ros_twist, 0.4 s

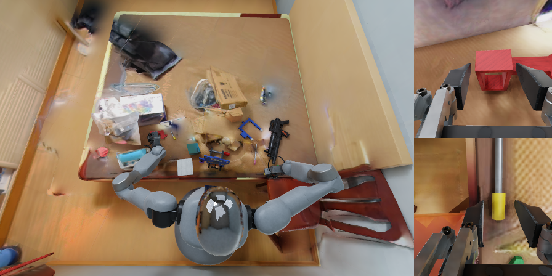R 284 -436 20, -3 22 -98, 100 7 -1, 37. L 542 530 56, 69 43 -58, 27 -90 -35, 54. Camera 68 44 1454, 32 2 -95, 8 -100 1

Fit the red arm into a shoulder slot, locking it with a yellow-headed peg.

right_twist: {linear: {x: 0.001, y: 0.002, z: 0.000}, angular: {x: 0.01, y: 0.00, z: 0.00}}
right_gripper: {position: 0.037}
left_twist: {linear: {x: 0.001, y: 0.001, z: -0.002}, angular: {x: 0.00, y: 0.00, z: 0.00}}
left_gripper: {position: 0.054}
